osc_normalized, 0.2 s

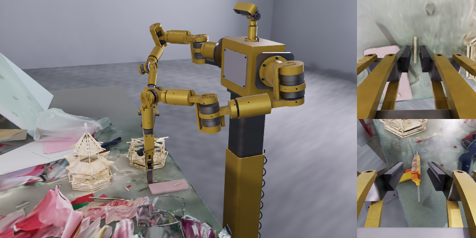R 405 -296 89, 30 60 -74, 90 -44 0, 47. L 528 177 21, 0 0 -100, -19 -98 0, 17. Camera 937 1679 869, -32 -88 -34, -94 34 0

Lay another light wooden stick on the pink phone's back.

[0.000, 0.000, 0.000, 0.000, 0.000, 0.000, -0.04, 0.011, 0.002, 0.001, 0.000, 0.000, 0.000, 0.61]
